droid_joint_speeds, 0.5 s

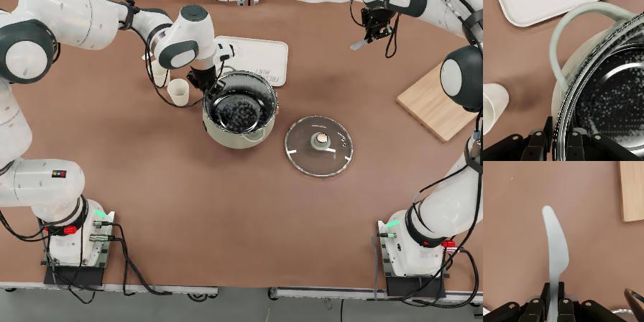R joints 33 16 -23 -106 8 121 63, 606 -400 223, 0 0 -100, -84 -55 1, 13. L joints 4 24 -47 -122 22 137 -33, 424 138 124, -3 -6 -100, -39 -92 6, 19. Camera -297 24 1180, 41 0 -91, 3 -100 2

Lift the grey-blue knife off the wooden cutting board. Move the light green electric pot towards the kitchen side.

[0.00, 0.00, 0.00, 0.00, 0.00, 0.00, 0.00, 1.00, -0.04, 0.05, 0.05, -0.01, 0.05, 0.06, -0.03, 1.00]
